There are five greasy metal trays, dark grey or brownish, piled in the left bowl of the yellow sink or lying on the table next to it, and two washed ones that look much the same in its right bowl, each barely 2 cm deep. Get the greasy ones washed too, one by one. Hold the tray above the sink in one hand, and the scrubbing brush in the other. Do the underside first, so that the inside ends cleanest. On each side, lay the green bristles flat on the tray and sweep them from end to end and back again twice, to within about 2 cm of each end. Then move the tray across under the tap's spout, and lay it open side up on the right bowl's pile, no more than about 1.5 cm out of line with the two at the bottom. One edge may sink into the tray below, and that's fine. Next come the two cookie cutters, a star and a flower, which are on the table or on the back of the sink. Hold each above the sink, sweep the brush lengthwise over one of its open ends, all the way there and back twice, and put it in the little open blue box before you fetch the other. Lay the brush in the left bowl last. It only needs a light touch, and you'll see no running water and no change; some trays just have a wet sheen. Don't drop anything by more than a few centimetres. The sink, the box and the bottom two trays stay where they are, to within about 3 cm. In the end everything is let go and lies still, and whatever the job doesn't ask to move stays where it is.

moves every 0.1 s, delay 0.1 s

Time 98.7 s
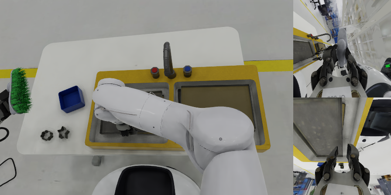C563 R456692319506600498502498400028e520602277 L385618324580479557492403476022e326596215

L499496503
L500497501
hold
hold
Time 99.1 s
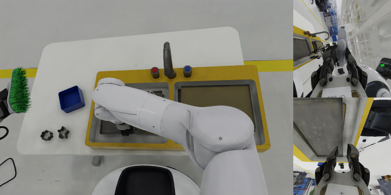C563 R456692319506600498503498400028e520602277 L385618325581478555488403478022e327598216

hold
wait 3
R498506499
R496511499
R494519498
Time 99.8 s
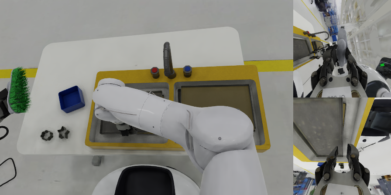C563 R456693319506600498502498400028e519602277 L385617325581477555488403478022e327598216

R492523498
R494526497
R495526498
R498520498
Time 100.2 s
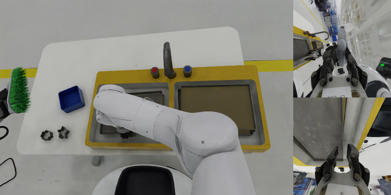C563 R453702319506600498502498400028e514605276 L385617325581477555488403478022e327598216

R499514498
R499508499
R499506499
R499503499500500499472
